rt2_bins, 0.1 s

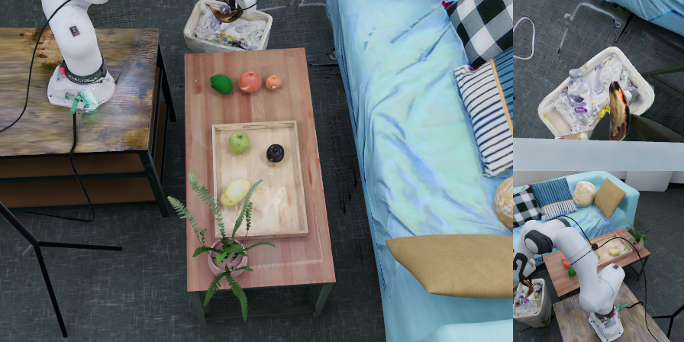R 469 402 25, -3 1 -100, 54 -84 -3, 32. Camera 529 -1137 1685, 1 46 -89, 100 -1 0

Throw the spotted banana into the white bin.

0 128 128 128 128 128 128 255
